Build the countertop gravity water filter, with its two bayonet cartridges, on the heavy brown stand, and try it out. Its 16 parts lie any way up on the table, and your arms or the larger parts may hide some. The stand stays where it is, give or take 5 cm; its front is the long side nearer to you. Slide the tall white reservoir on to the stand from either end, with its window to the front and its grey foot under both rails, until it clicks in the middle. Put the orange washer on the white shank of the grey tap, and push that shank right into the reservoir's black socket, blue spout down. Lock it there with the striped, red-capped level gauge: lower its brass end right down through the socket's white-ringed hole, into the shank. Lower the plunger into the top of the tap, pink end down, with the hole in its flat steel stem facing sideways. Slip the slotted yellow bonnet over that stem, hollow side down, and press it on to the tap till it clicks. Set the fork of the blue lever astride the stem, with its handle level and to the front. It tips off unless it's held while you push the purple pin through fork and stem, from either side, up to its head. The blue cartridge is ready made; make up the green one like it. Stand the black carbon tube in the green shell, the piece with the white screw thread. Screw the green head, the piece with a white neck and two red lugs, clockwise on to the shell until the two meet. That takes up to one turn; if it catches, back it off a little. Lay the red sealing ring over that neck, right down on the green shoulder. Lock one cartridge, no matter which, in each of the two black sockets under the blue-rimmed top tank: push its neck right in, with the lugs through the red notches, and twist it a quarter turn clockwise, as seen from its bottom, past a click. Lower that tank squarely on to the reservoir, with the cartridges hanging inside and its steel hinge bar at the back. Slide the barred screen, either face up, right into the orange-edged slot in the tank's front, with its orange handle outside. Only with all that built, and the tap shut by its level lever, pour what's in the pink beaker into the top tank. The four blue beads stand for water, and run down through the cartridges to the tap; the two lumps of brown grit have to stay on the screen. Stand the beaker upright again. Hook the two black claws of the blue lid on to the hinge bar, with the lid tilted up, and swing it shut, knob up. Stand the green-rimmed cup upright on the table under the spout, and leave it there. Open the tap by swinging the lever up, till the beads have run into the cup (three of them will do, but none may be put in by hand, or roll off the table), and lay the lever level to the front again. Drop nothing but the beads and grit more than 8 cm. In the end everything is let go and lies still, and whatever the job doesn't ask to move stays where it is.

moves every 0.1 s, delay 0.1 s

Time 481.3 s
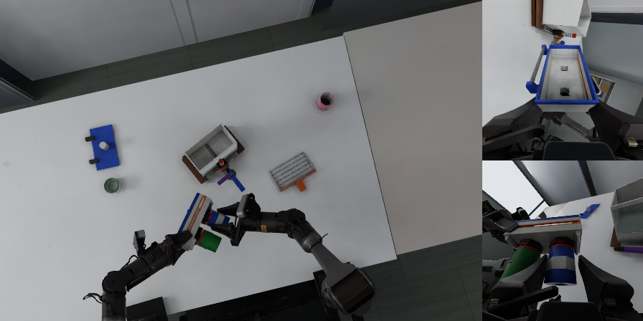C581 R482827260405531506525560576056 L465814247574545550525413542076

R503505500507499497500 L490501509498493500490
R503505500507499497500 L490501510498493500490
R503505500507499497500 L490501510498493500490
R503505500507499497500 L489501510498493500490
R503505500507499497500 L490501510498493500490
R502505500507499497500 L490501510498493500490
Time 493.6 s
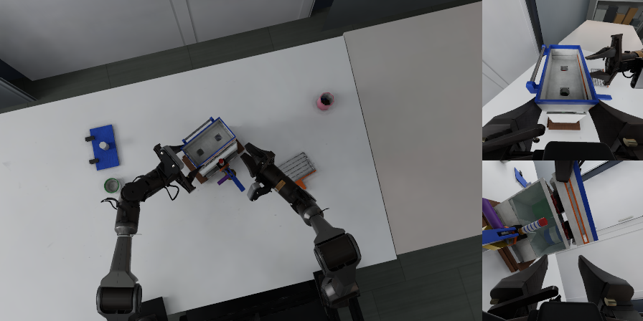C581 R503832312428512568519408536056 L467822306565551556564501424076

L503503497
L502502498
L502500498
hold
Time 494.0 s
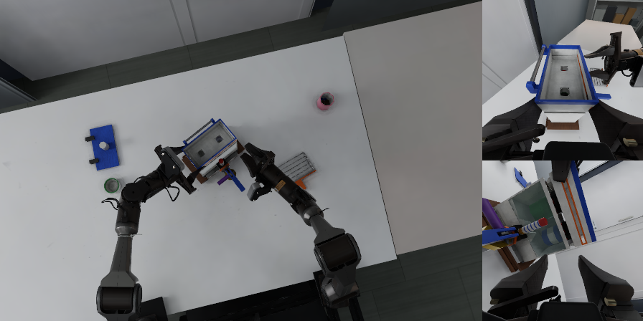C581 R503832312428512568519408536056 L468823305566551555564500423076

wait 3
L501500500
L500501500
L500502500
L500504500
L500506500
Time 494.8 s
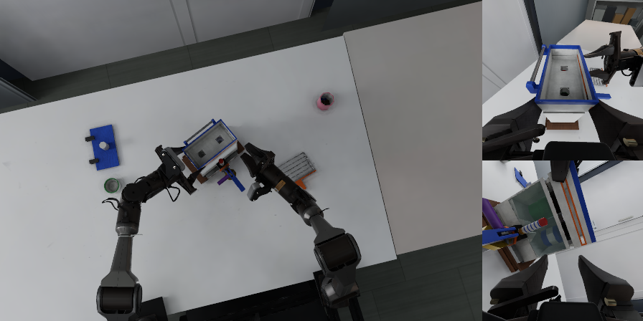C581 R503832312428512568519408536056 L468823305566551555564500423076

L500507500
L500508500
L500508500
L500507500
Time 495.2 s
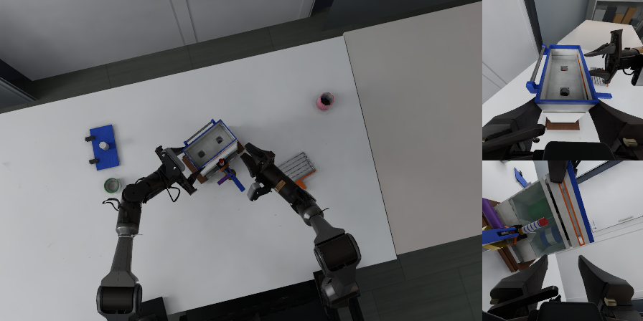C581 R503832312428512568519408536056 L468824305566551556564501423076

L501506500
L501504499
L501503499
L501503499
L501503499
L501503499
L501503499
L501503499
L501502499
L501502499
L501502499
L501502499
L501502499
L501502500
L501502500
L501502499
hold
L500503499498501500490
L500505499
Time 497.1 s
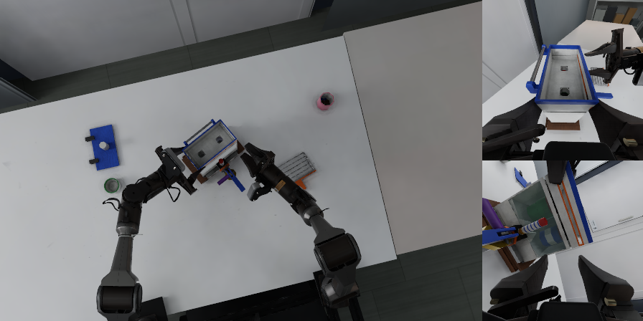C581 R503832312428512568519408536056 L468824305566551556564501423076

L500506499
L501507499
L501507499
L501506499
L500504499
L500502500
L501502500
L501502500
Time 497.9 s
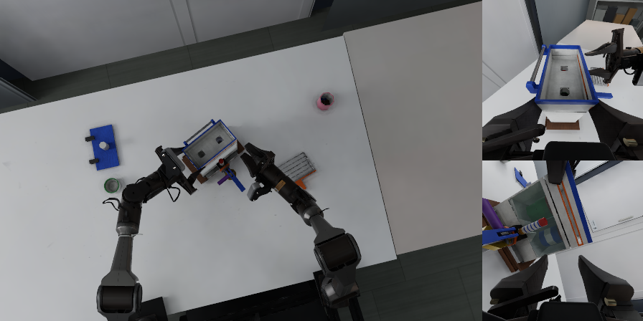C581 R503832312428512568519408536056 L468825305566551555564500423076

L501503500
L501503500
L500503499
L501503499
L501503500
L501503500
L501503500
L501503500
L501503500
L500502499
L500502499
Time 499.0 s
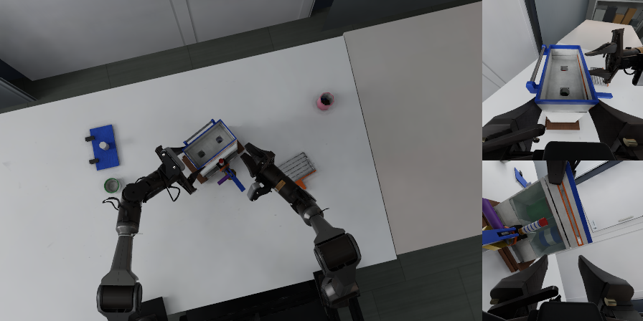C581 R503832312428512568519408536056 L468825305566551555564500423076

L500502499
L501502499
L501502499499501500514
L501502499499501500513
L501502499499501500510
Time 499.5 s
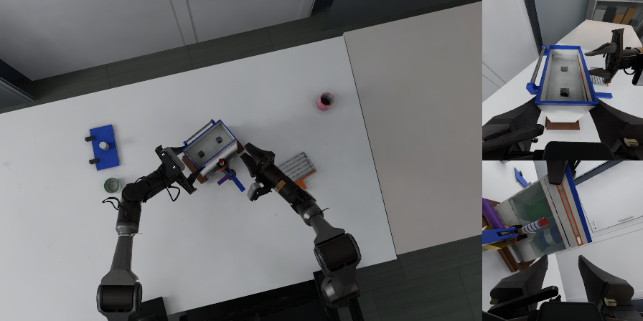C581 R503832312428512568519408536056 L468825305566551555564499423082

L499502500
L499502500
L499502499
L499502499
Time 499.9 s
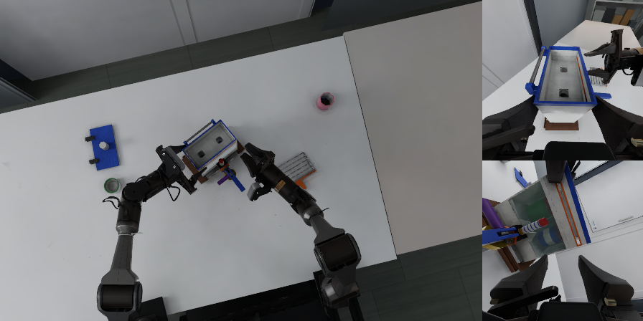C581 R503832312428512568519408536056 L468825305567551554564499423088

L499502499
L499502499
L499502499
L499502499
L499502499
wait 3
R505499496 L495498496
R509498492 L490495493
R517498484496504499500 L482488485
R525497480493508498500 L473481479
R527497481491510498500 L472481479
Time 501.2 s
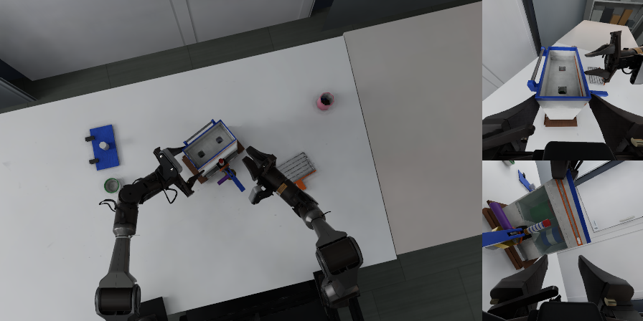C581 R506832308428514568517409537056 L466822302567551553563499422088

R531502481487513499500 L478486483503497506500
R535505479484516499500 L484493487505495511500
R537508477482517500488 L488499493507493516500
R538510476481518501488 L491502498509491520500
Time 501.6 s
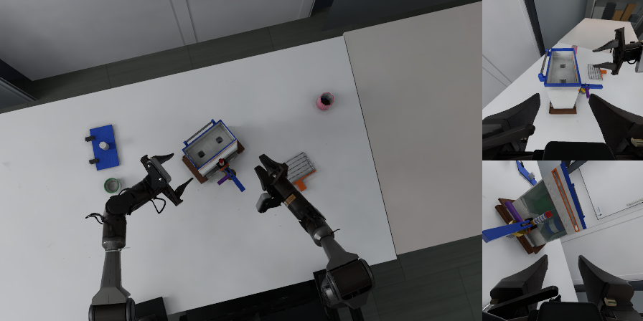C581 R516831302439525575521413546053 L459817297563553556564506423088

R537512477481518502494 L493504500511491521500
R536513478481518503500 L493505500512492521500
R535514479481517505500 L492505501513492521473
R534514480481517506500 L492504501514493521473
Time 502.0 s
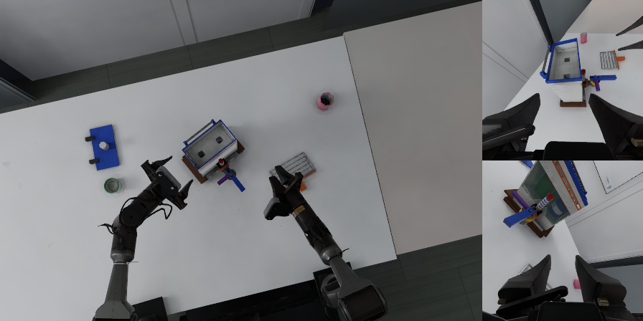C581 R527834295454540579531424557044 L458818295547559566564529429081

R532515481481517507500 L492503501514494521486
R532515482481518507500 L492502501515495521500
R531515484481518507500 L492502501515495520500
R529515484482518508500 L492502501516496520500
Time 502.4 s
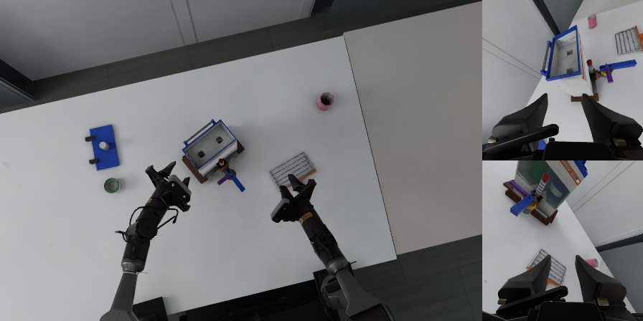C581 R536838289465553577546438564044 L457820295531557576557553437061

R527516485482518508500 L493501502517497520500
R525516486482517509500 L493501501518498520500
R523516488482517509500 L493500501519498519500
R522514490482517509500 L494498501519500517500
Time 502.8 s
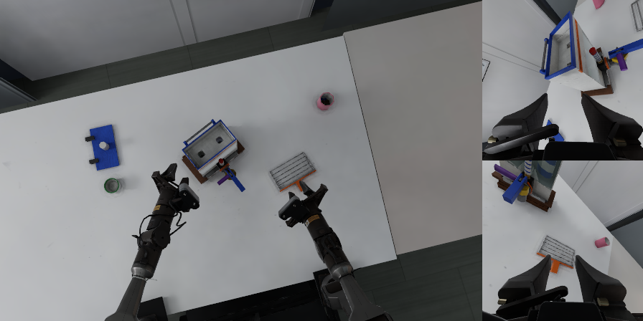C581 R544843284474566571562455564044 L456822295518551584542574447061

R519512492483517510500 L496497501520501516500
R517511493483516510500 L497498501520501515500
R513513495483515510500 L498500501520502515500
R512515496482514509500 L499501501520503516500
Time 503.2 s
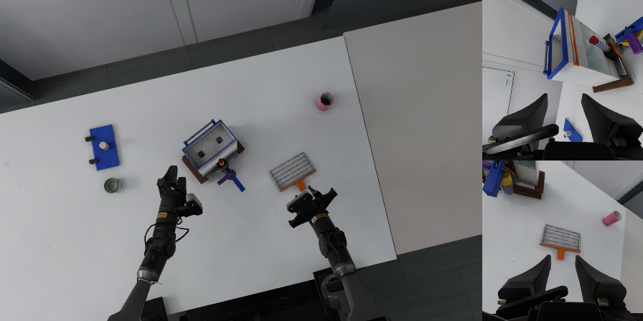C581 R550847281480576562578474558044 L455823294512536593525589462061

R509518497481513508500 L499501500520504516500
R507518498481513508500 L500500500520505515500
R504514499487510507500 L501499499515504510500
R502512500491507505500 L501498499512504506500
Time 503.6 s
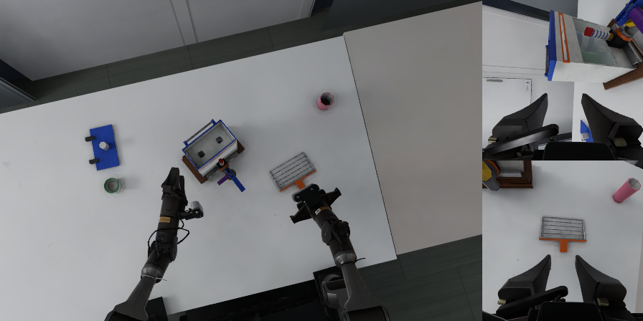C581 R552852280480585548586491550044 L455825294512520597507598479061

R501510502495504503500 L500497499510503504500
R500509503496502502500 L499498499509503503500
R500509503497502501500 L498498499508502503500
R500509504497502501500 L498499499508502502500
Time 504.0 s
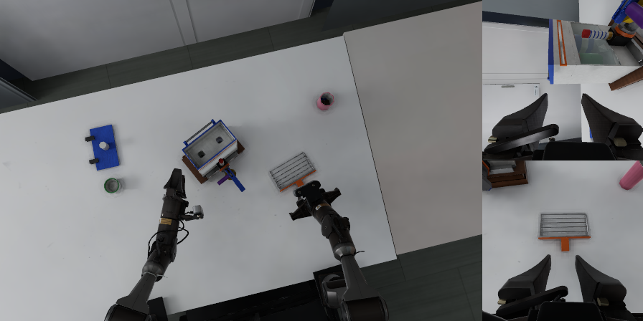C581 R552855280479588543589498546044 L456824294515512598500599488061

R500508504497502501500 L499499499508502502500
R500506505 L499499499507502502500
R501503504 L499499499505501501500
R501501503 L498498499504500500500
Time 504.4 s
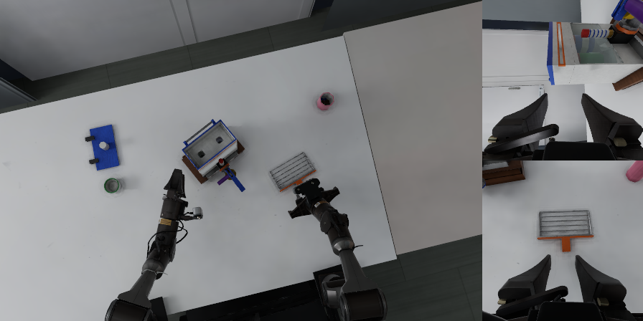C581 R551858281479589540589500545044 L456824295517507598497600494061

R502500502 L498499499
R502500503 L498499498
R502500503 L498499498
R502500502 L498499498
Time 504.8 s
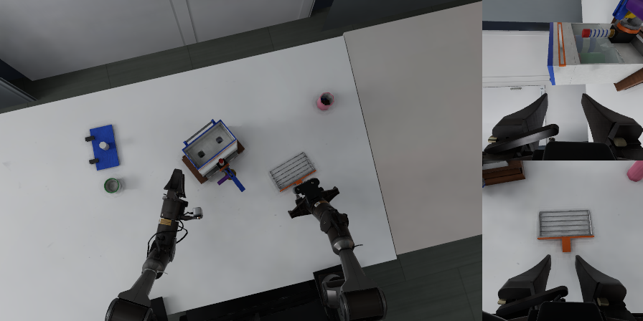C581 R551858281479589540589500545044 L456824295517506598497600495061

R502500502 L498499499
R502500502 L498499499
R502500502 L498499498
R502500502 L498499499
R502500502 L498499499
R502500502 L498499499
L498499499
L498499499
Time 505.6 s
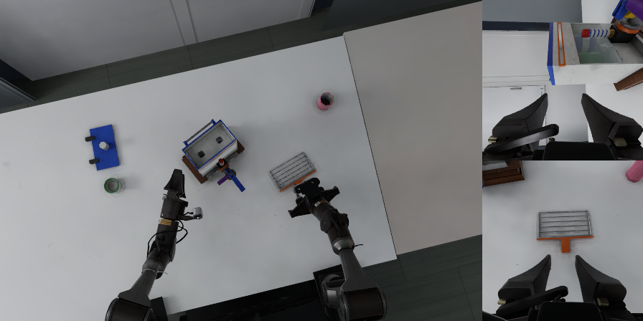C581 R552858281479589541589500545044 L456824295517505598497600495061

L498499499
hold
hold
hold
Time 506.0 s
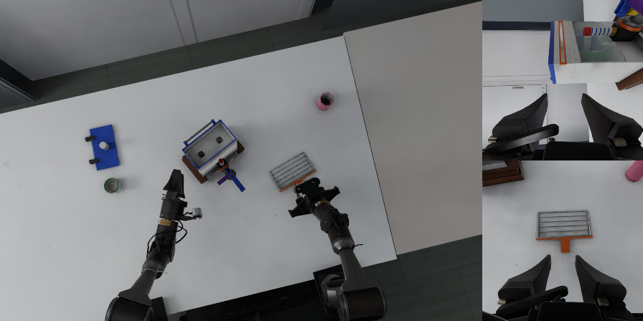C581 R552858282479589541589500545044 L455824294517504598497600497061

hold
R500509505500497500500
R499516509500495500500
R499519511500494500500
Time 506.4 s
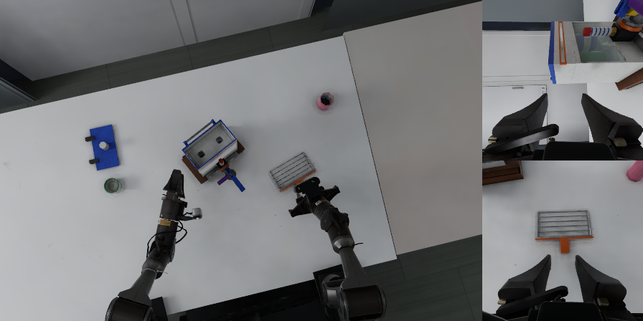C581 R552860282479589540589500546044 L455824294517504598497600497061

R499511508501496500500
R498509506
R498509505
R497510504
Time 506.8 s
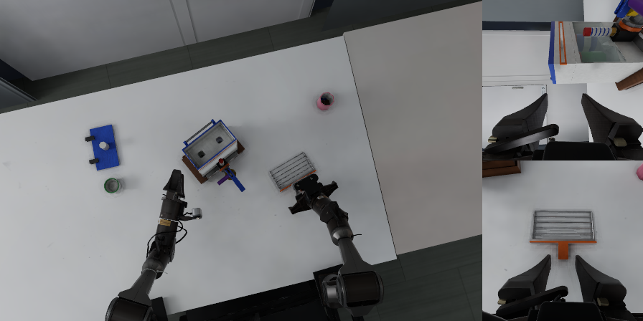C581 R552864285477589540587500550044 L455824294517504598497600497061

R496509503
R495508502
R495508502
R494507502
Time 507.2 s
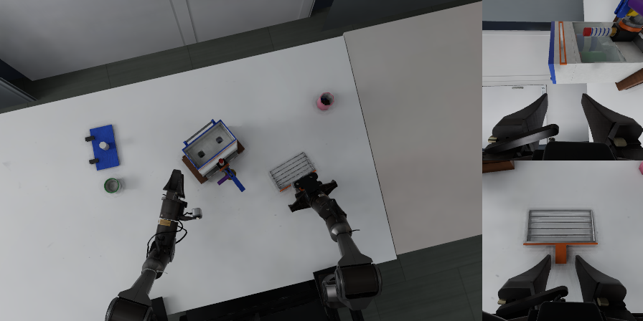C581 R552868287478589541587500549044 L455824294517504598497600497061

R495506502
R495503501
R496502499
R495500499
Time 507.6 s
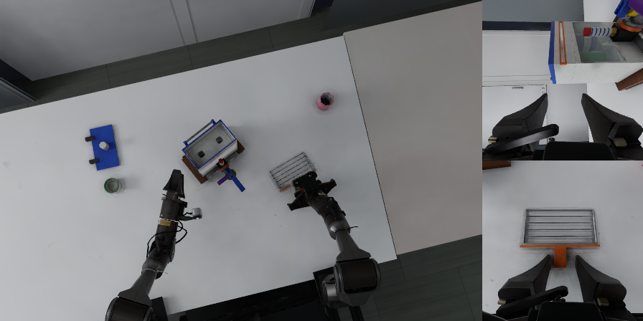C581 R552869288478589541588500548044 L455824294517504598497600497061

R496500498
R496500498
R496500498
R495501498
R496500498
R496500498
R496500498
R495500498
R496500498
R496500498
R495500497
R494500497
R495500497
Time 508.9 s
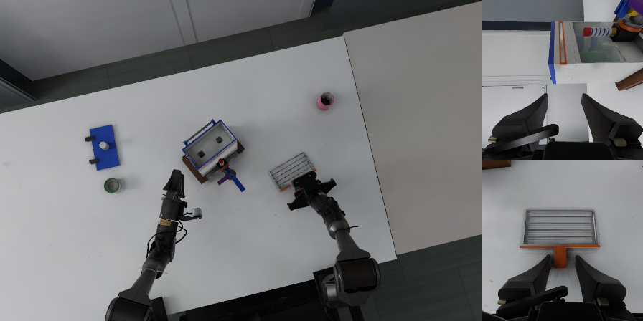C581 R551869288478589541587499549044 L455824294517504598497600497061

R495500497
R496500497
R496500497
R496500497
R496500497
R496500497
R496500497
R496500497
R496500497
R496500497
R496500497
R496500497
R496500497499499501460
R497500497499499501460
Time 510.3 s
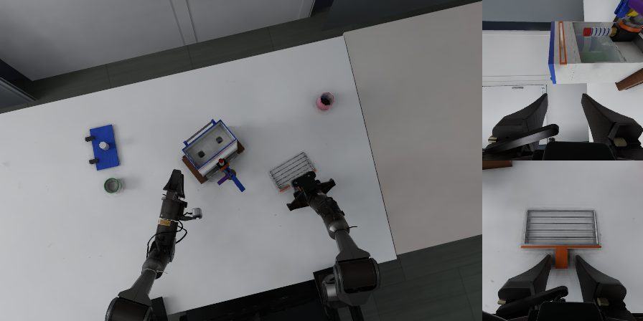C581 R551869288478589541587499549037 L455824294517504598497600497061

R497500497499499501471
R498500498499499500481
R498500498499499500481
R498500498499499500481
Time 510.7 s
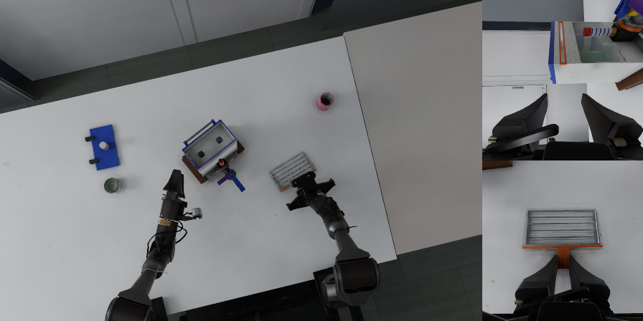C581 R551869288478589541587499549020 L455824294517504598497600497061

R498500498
R498501498
R498501498
R498500498
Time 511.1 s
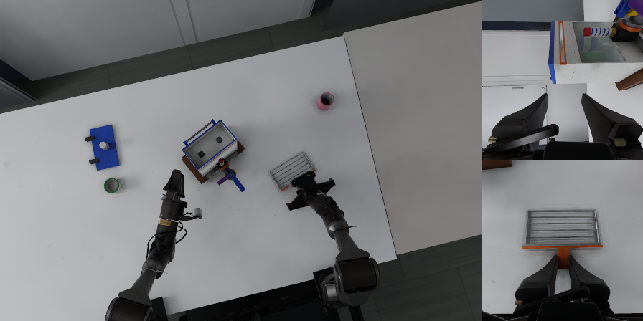C581 R551869288478589540587499549020 L455824294517504598497600497061

R498500497
R498501497
R498501498
R498500498
R497501497
R497501497
R498500498
R498501497
R498501497
R498494498
R498488497
R495470497
R492454497501498501490
R482445491501497501490
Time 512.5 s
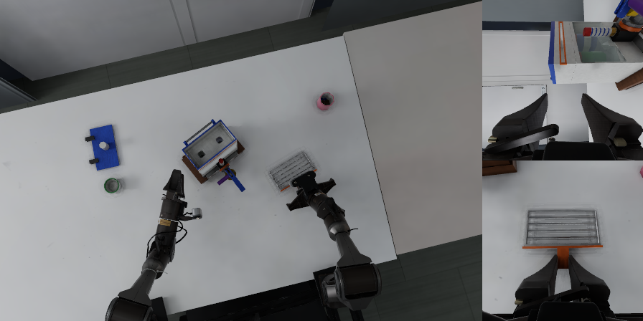C581 R550864288478589540587500549020 L455824294517504598497600497061

R473444485500496501490
R463448481499496501490
R458451480499497501490
R454455481500497501490
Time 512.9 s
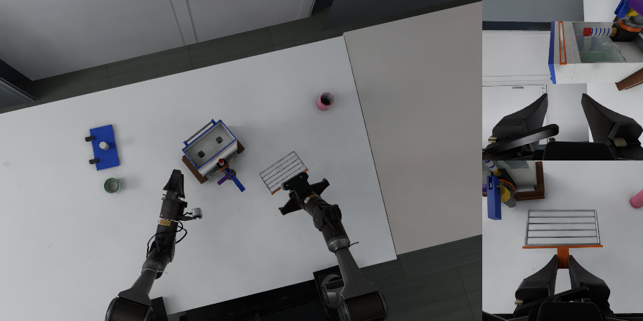C581 R540846284474588539584501554020 L455824294517504598497600497061

R453457482500497501490
R451459485501497501490
R449461488501497501490
R453468495
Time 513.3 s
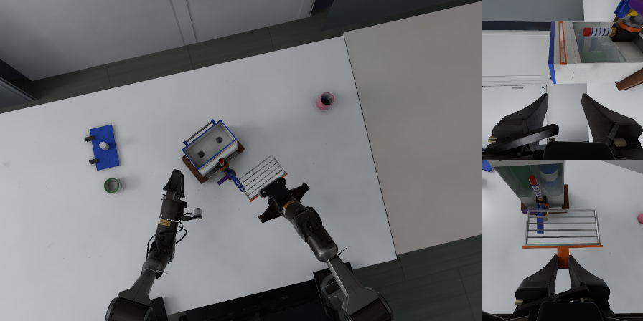C581 R522832278470587538581502559020 L455824294517504598497600497061

R461477500501499500490
R472486502
R479491506500499499490
R483494509
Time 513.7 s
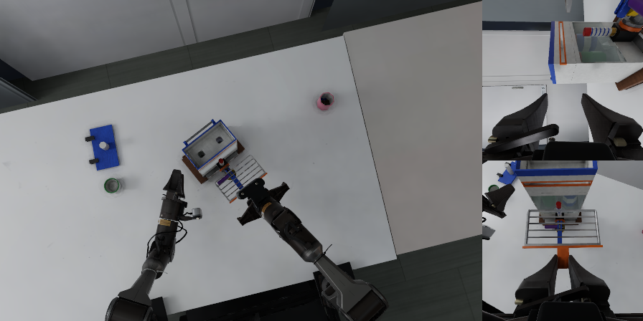C581 R509825278468587538579502561020 L455824294517504598497600497061

R486496510
R490497508
R493497507
R494498507
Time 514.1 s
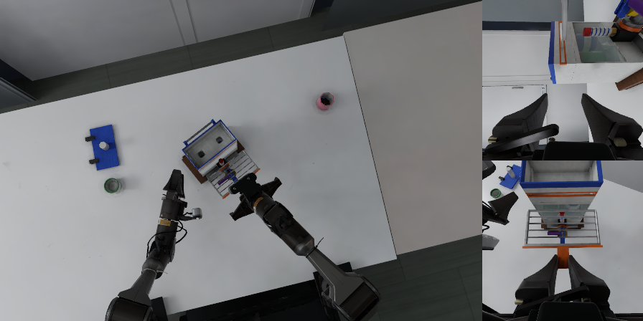C581 R504824281468587538579502561020 L455824294517504598497600497061

R495498507
R495498508
R495498508
R495498508
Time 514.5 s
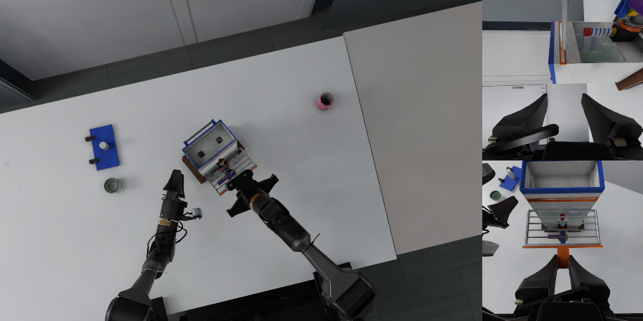C581 R502824283469587538579502561020 L455824294517504598497600497061

R497498505
R499498502
R501498501
R501498501
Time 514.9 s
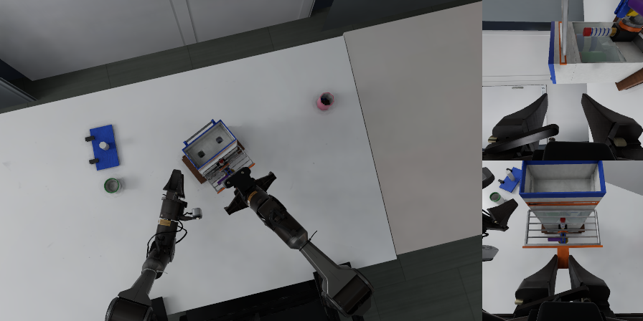C581 R501824285469587538579502561020 L455824294517504598497600497061

R501498501
R501498501
R501498501
R501498501
R501498500
R500498500
hold
R501498501
R501498501
R501498501
R499499502501500500490
R497499504502500500490
R495499505
R494498507503500500490
R495497505503500500490
R496497504
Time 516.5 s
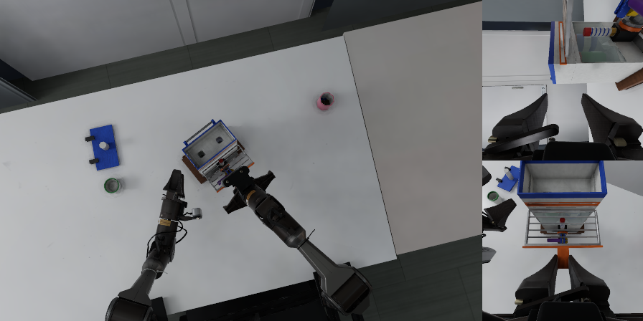C581 R500825286470587538579501561020 L455824294517504598497600497061

R498497503
R498497503
R498497503
R498496503
R498496503
R498497503
R498497503
R498497502
R498497502
R498497502
R498497502
R498496504503500502490
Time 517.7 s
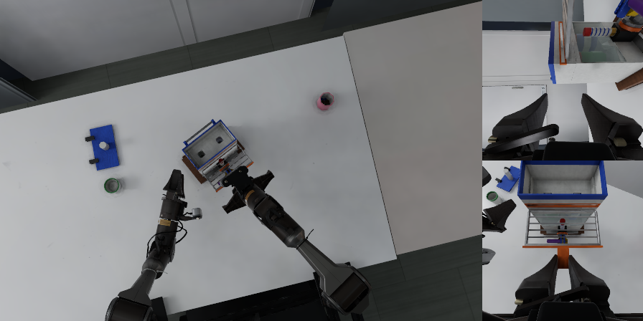C581 R500825286470587539579500561020 L455824294517504598497600497061

R498496505504499503490
R499497503503499502490
hold
R502499499
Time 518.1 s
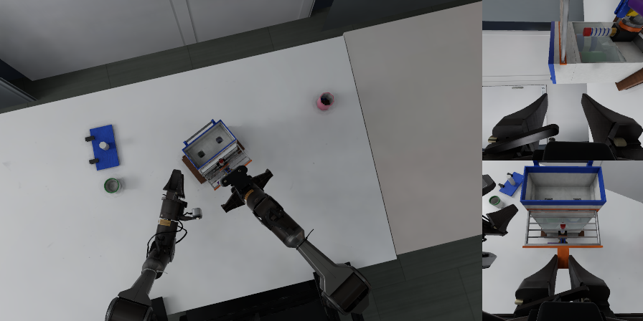C581 R498824287468585541579500561020 L455824294517504598497600497061

R502499499
R502499499
R502499499
R502499499
R502499499
R502498499
R502499499
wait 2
